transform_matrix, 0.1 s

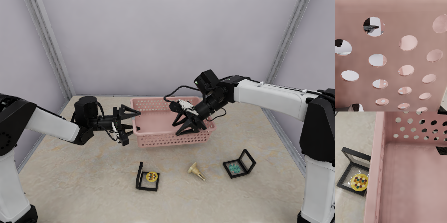R 299 -30 186, -17 77 -62, 97 26 5, 43. L 358 119 163, 22 -97 -11, -2 11 -99, 78. Camera -170 11 650, 77 -1 -64, 0 -100 2
right matrix: -0.198 0.965 -0.172 0.299 0.590 0.257 0.766 -0.030 0.783 0.051 -0.620 0.186; gripper: 0.043
left matrix: -0.975 -0.019 0.220 0.358 -0.221 0.109 -0.969 0.119 -0.006 -0.994 -0.111 0.163; gripper: 0.078

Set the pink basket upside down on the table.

right matrix: -0.176 0.966 -0.189 0.295 0.601 0.258 0.757 -0.033 0.780 0.020 -0.626 0.183; gripper: 0.044
left matrix: -0.967 0.001 0.256 0.363 -0.254 0.108 -0.961 0.121 -0.028 -0.994 -0.104 0.166; gripper: 0.066
